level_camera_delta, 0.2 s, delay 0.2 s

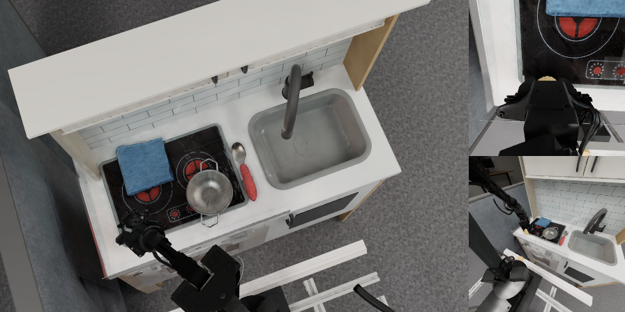R -187 1238 185, -2 100 2, 92 1 38, 34. Camera 1325, 0 96 28, 100 0 0

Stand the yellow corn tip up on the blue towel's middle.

R500469503499500499492
